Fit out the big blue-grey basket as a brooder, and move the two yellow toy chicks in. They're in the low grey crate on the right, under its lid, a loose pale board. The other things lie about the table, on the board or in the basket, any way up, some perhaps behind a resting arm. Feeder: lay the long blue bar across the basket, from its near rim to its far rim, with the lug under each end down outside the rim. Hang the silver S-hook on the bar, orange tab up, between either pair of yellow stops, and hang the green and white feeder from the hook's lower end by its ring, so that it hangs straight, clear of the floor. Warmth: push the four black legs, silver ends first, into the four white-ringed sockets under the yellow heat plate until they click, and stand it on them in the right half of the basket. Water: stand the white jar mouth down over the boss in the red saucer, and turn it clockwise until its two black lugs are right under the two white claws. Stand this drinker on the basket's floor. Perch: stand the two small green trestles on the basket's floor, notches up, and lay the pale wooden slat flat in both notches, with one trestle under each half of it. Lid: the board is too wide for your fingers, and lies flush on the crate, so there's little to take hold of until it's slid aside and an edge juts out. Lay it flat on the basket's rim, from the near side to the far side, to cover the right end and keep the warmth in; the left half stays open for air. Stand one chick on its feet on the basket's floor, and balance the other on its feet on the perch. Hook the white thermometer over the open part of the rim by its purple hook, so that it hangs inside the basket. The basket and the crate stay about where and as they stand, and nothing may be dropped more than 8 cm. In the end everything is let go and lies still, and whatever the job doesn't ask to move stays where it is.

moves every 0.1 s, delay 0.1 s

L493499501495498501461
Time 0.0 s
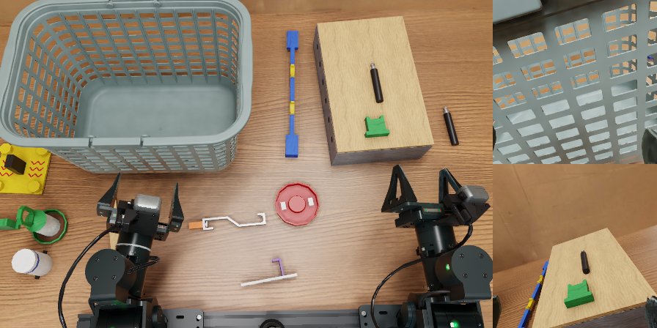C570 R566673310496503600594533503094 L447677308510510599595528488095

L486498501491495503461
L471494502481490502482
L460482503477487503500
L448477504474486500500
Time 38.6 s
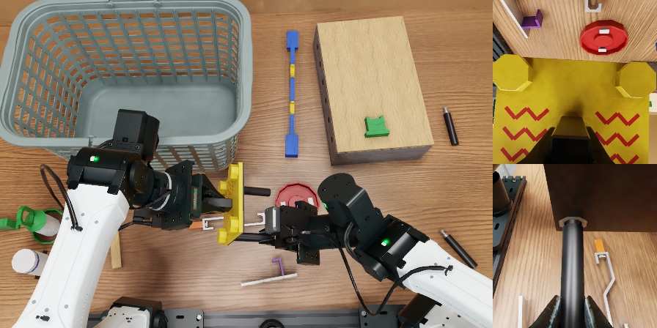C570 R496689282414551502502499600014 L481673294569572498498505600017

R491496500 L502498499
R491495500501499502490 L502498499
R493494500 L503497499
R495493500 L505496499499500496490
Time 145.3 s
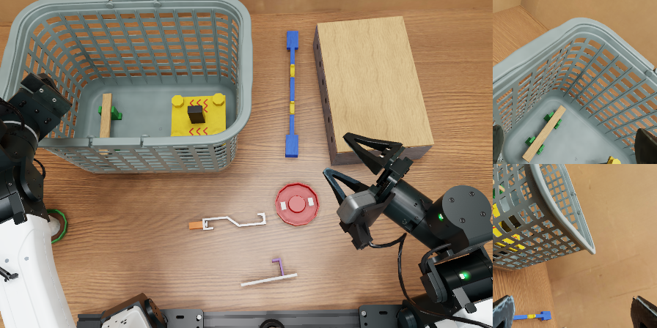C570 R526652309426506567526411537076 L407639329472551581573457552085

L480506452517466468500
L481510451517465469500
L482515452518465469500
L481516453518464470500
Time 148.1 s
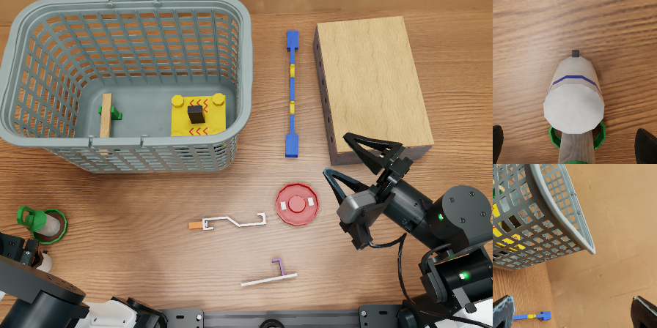C570 R526652309426506567526411537076 L380700277501600501401501517085

hold
hold
hold
L499499501
L499498501
hold
L499499501
L498499501
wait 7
L500505500
L500510501
L501519500
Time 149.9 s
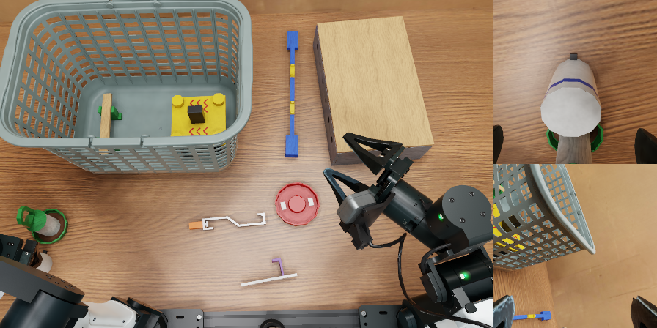C570 R526652309426506567526411537076 L379700278500600501401499517085

L504528499
L510533496499500496500
L512533495499500496500
L512526495499500496500
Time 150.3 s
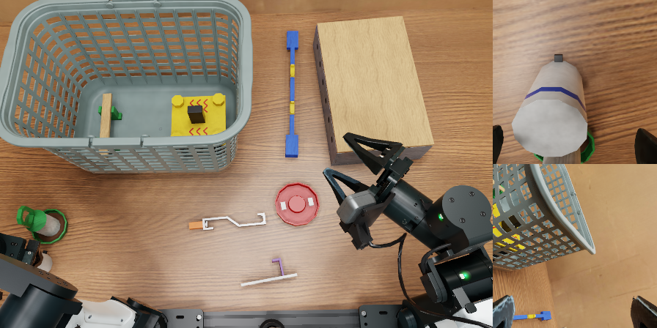C570 R526652309426506567526411537076 L377708278498600502401497516085

L511521495499500496500
L510514496499500496500
L510511496499500496500
L510508496499500497500
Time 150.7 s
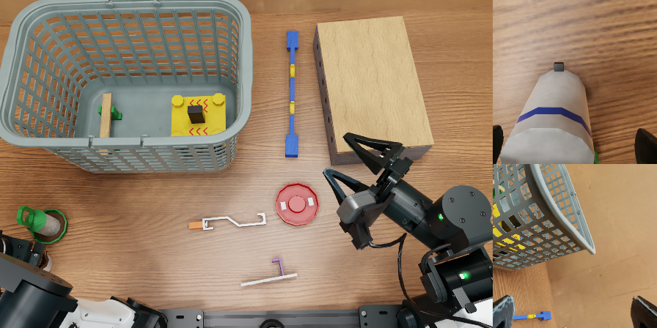C570 R526652309426506567526411537076 L377711278498600502401498516085

L510508497499500497500
L510508497499500497500
L510508497499500497500
L508506497
L505503499
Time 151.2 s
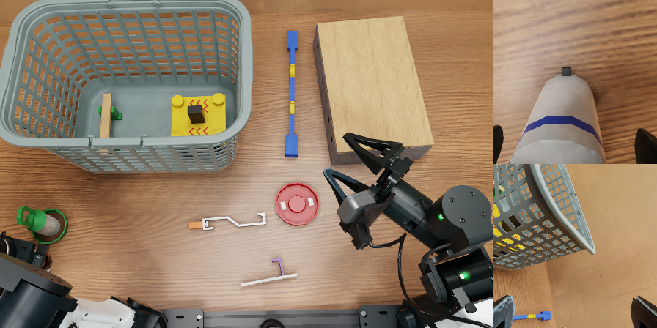C570 R526652309426506567526411537076 L379712277500600501401500516085

L502501500
hold
L501500501501500500460
L501500501501500500460
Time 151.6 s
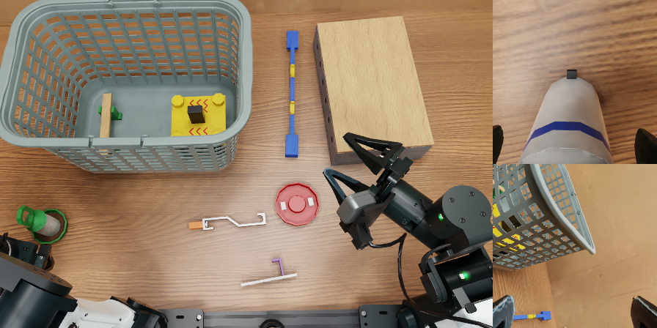C570 R526652309426506567526411537076 L380713277501600501401501516075

L501500501501500500460
L500499501501500500460
L500499501500500500460
L500499501500500500460
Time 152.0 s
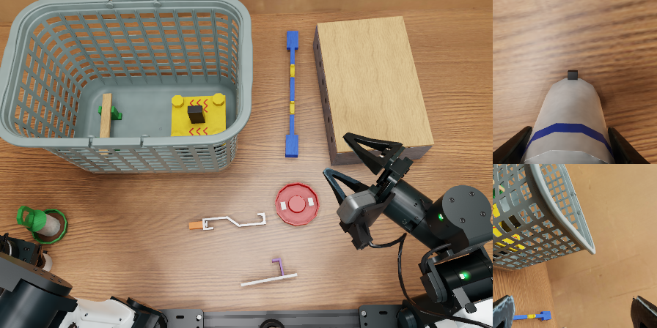C570 R526652309426506567526411537076 L380713277501600501401501516047

hold
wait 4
R507501503497504503500 L496489502501500502490
R513503506493508505500 L493479503502500503490
R526507510487516511500 L500468503501505504490
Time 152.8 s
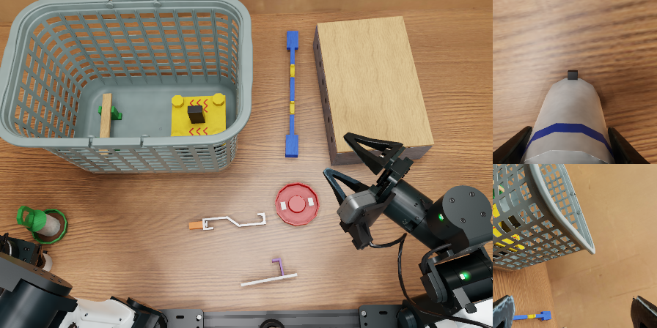C570 R526652309427506568527411537076 L380713277502600500401502516047

R537512513482522516500 L505458504501510506490
R547516514479528522500 L524458504499519505490
R552520514477531525500 L540463506498528504490
R555522512478533529500 L551469511499537503490
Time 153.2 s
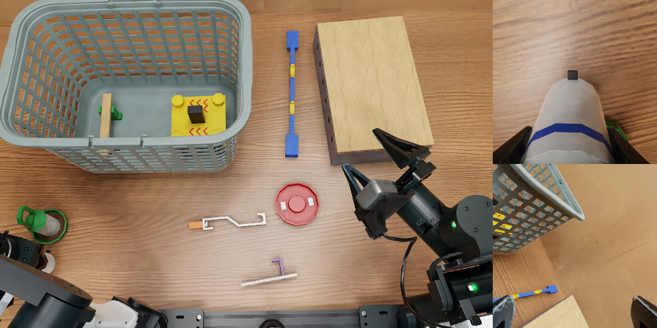C570 R537653311442507581548422540076 L387703277503600500403503525047

R557522509480534531500 L557476512500543502490
R558523505482535532500 L555481514501547502490
R558522501485535533500 L554483515501548502490
R558521497489535534500 L550486513502549502490
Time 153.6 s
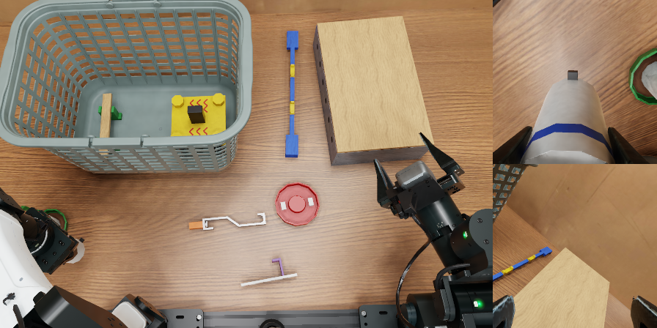C570 R554658313471511595580448530076 L407694282501600500423501564047

R558522494492536534500 L548488511502549502490
R555522491494534533500 L545489509501549502490
R552522488496533532500 L543490507501549503490
R541517489499527526500 L540490506502549504490
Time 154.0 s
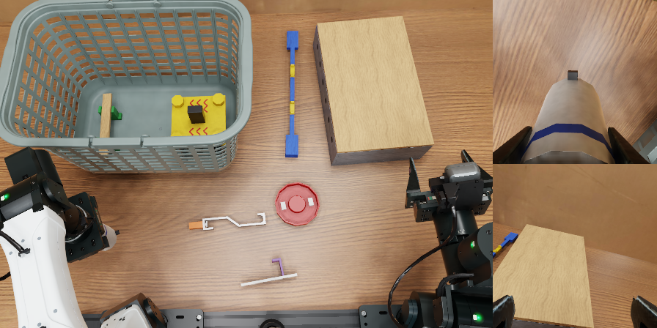C570 R571664311502515599598478501076 L424690286500600502465498593047

R530514491500521520500 L538488506503549505490
R518510495500513512500 L538487505504549505490
R512509497499508507500 L537485506505549505490
R507508498499505504500 L537484504506549505490
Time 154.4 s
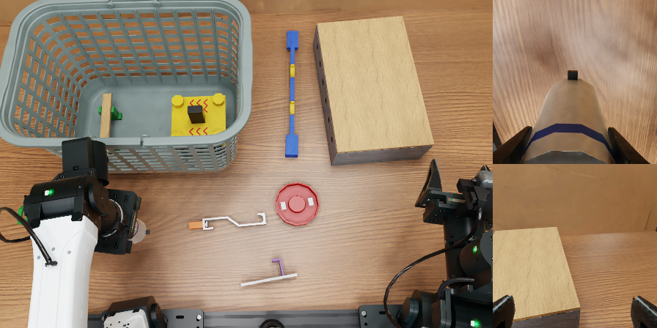C570 R579666309518516597598497483076 L439687288500600505516495599047

R505507499499503502500 L538483504507549505490
R504507499498502502500 L540482503509549504490
R503507499 L540482502510548503490
R502506499 L543483501509548502490
